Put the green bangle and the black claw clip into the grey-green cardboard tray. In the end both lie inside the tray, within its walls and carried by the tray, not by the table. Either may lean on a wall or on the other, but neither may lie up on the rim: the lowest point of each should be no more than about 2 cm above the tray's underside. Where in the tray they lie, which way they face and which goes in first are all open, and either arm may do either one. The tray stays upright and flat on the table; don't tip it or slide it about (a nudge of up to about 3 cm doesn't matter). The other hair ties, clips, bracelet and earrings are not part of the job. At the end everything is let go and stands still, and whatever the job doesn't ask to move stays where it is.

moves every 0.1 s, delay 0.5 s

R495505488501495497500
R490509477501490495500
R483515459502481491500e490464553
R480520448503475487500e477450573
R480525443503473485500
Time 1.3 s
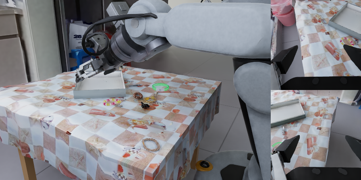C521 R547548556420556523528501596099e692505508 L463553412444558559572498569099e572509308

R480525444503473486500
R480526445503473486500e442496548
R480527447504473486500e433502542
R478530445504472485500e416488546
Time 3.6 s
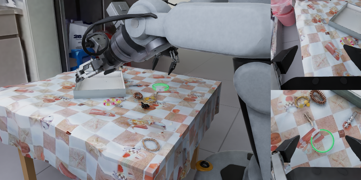C521 R526578501464588470436500576099e631483560 L463553412444558559572498569099e572509308

R501513500
R501508500500500500472
R501504500500499500472
R499501500500499501480
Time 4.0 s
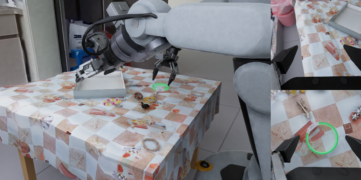C521 R526591503464588470436500577099e628485559 L463553412444558559572498569099e572509308

R500500500500500501494e495492502
R500492500500500500494e497488504
R501483500501499500494
R496470499500500501504
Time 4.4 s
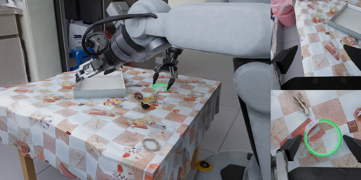C521 R526595503465588470436500577084e626486559 L463553412444558559572498569099e572509308

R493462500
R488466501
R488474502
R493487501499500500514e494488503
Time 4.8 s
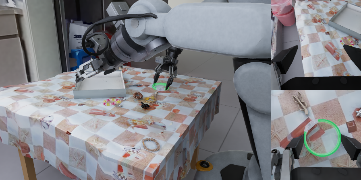C521 R526594504465589470435500576077e626484559 L463553412444558559572498569099e572509308

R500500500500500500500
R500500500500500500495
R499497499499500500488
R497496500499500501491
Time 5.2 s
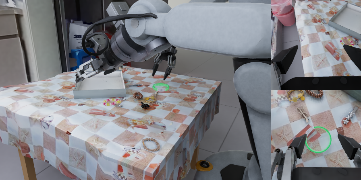C521 R524582504464589470435500576072e627479561 L463553412444558559572498569099e572509308

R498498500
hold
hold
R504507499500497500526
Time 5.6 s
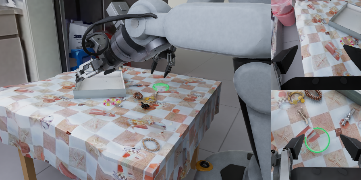C521 R523580504465589470435500576077e626477561 L463553412444558559572498569099e572509308

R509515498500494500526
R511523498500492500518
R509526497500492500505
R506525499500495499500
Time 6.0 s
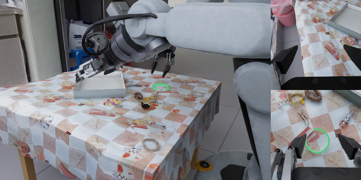C521 R523580504464588469435500576072e626477561 L463553412444558559572498569099e572509308

R503521499
R501517500
R501515500e492500500
R501509500500500500471e494497500
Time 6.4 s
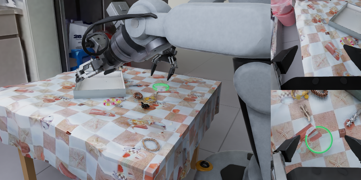C521 R525585503466588466428500570097e625478561 L463553412444558559572498569099e572509308

R501503501500500500471
R500500500500500500480
R500501500500500500492
R500501500500500500492
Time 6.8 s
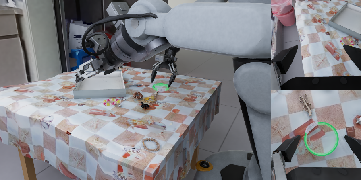C521 R526593503468588465426500568097e622480560 L463553412444558559572498569099e572509308

R500501499500500500492
R500492499
R501483500
R497470500
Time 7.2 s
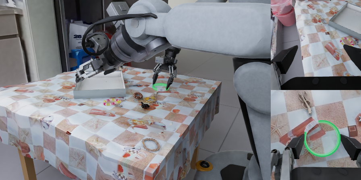C521 R526595503468588465426500568078e621479560 L463553412444558559572498569099e572509308

R492462501e504481503
R488466501e500483503
R490476502
R497490501
R498496500
hold
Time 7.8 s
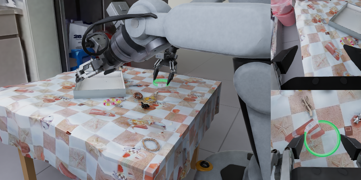C521 R526587504469588465427501568078e622476561 L463553412444558559572498569099e572509308

hold
hold
hold
hold
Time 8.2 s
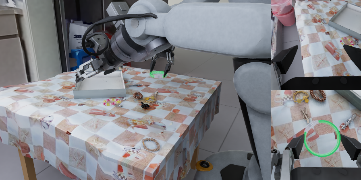C521 R523579504468588465426500568078e621472562 L463553412444558559572498569099e572509308

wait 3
R487495503500502500490
R474491507500504500490
R451492514501506501490
R438497519501509501490
R431499521501510501490
R431501523501510500490
R431501523501511500490
R431501523501511500490
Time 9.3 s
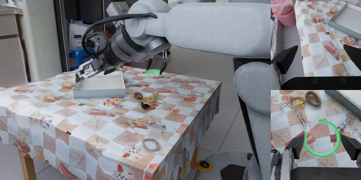C521 R516577505467588466429501570077e616473561 L463553412444558559572498569099e572509308

R435513523501511501490e449506475
R438523522500511500490e448511469
R458535522502507499490
R472538517501504500490
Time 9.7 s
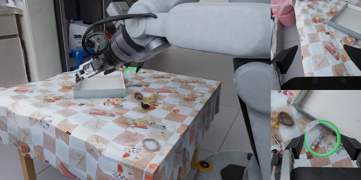C521 R489576511463588470438501579077e597476556 L463553412444558559572498569099e572509308

R488535513
R494527510
R498514507
R500506505
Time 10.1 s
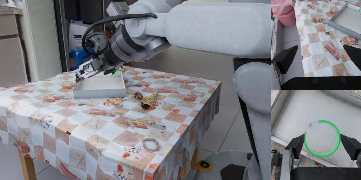C521 R463581517459588475449501586077e578480546 L463553412444558559572498569099e572509308

R500502503
R500502502
R500502501
R501502502
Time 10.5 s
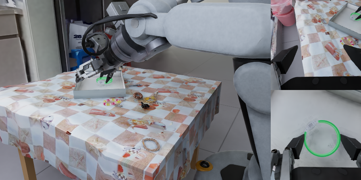C521 R457592520458588476451501587077e570486539 L463553412444558559572498569099e572509308

R501501501
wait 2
R501500501500500500521 L509504507498504499500
R500500500500500500521 L518508515495507498500
R500487500500500500516 L532513527492513497500e464469486
R500475500500500500505 L541515535490518496500e447460485
R502455502 L547519537488520495500
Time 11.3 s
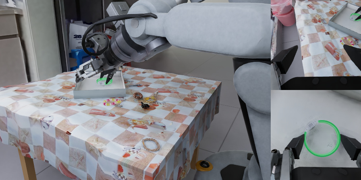C521 R457593521458588477451500587077e570487538 L463553412444558559572498569099e571508308

R505443501 L546518537488520495500
R520445507500509503500 L545518538488520495500e433481515
R535454510499517504500e555479537 L544519537488520496500e422474525
R553472509498518503500e565485534 L542524535487520496500
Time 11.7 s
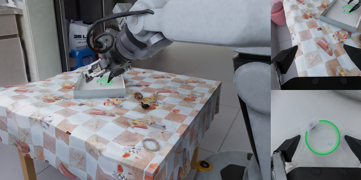C521 R458591521459588477451500587097e571485540 L472557420455565561581501559099e561502305

R556481509499518504500 L544529535485522495500e410467553
R560488509498519504500 L537533527485520496500e416467557
R559487509498519504500 L532536520484519498500e422467559
R555485510498518504500e558490508 L519530508486515500500e440467547
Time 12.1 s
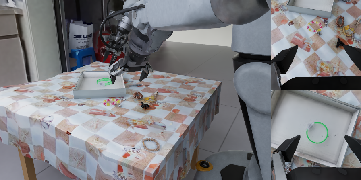C521 R463571526455587483462498592097e583476550 L491565435477578558594502534099e537493308

R554486511498518504500e554485504 L506521498489510502500e458469533
R544490509499514503500 L496511494493504502500e477476518
R533494504499509502500 L495502497
R516496500499504501500
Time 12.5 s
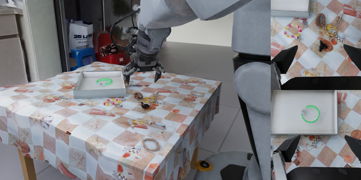C521 R487565535447585498492498600097e610474560 L504570447492583556598498517099e517488318

R505499498
R500499498
hold
hold
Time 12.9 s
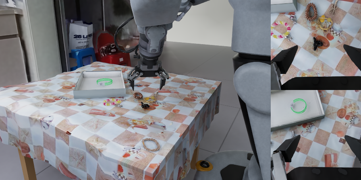C521 R506560541443582510516499599097e630471562 L507577448497588547600500507099e504480329

hold
L499510503500500500460
L499519505500500500460
L499530503500499500468
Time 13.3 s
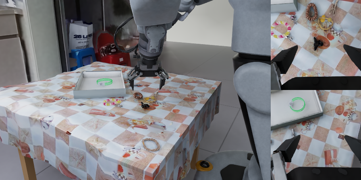C521 R509559541443582511519500598097e634471562 L507577448497589546600500507099e503480330

L498535502500498500487
L500530499e491504514
L500521498e491498512
L498513499
L498512499
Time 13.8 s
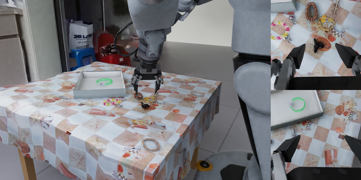C521 R509559541443582511519500598097e634471562 L507581450497588547600500507064e502482332

L499507499500500500469
L501504498499500500469
L501501500500501500479e494493506
L502501500500501500494e493491507
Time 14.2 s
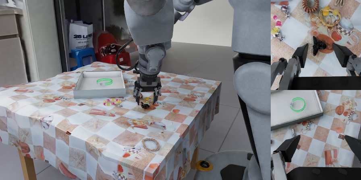C521 R509559541443582511519500598097e634471562 L507592450496588547600500508056e499484337

L500501498499500500494
L500501498499500500494
L500493499500500500504
L500484499
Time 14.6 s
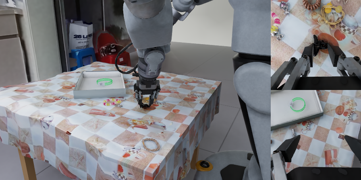C521 R509559541443582511519500598097e634471562 L506594451496588547600500508032e499485338

L498470503e497480498
L496461508e496476499
L494467510
L495477509
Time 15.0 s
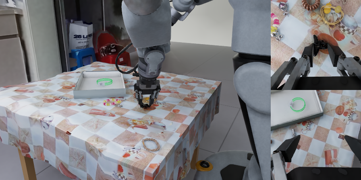C521 R509559541443582511519500598097e634471562 L506594450496588547600500508032e497482339

L497487506
L498494503e497492504
Le497493504
hold
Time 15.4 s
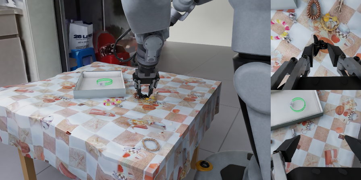C521 R509559541443582511519500598097e634471562 L505583451496588546600500508032e497476337

hold
L501499501
hold
hold
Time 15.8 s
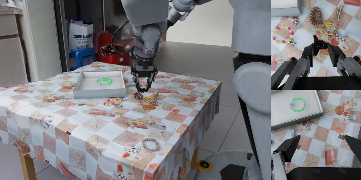C521 R509559541443582511519500598097e634471562 L504579453496588547600500508032e496474338

hold
L490498511
L481496522
L462495538
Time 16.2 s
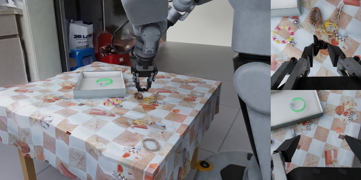C521 R509559541443582511519500598097e634471562 L504578453496588547600500508032e496473338

L452498546e478493547
L445499551e479491553
L443500549
L445509548
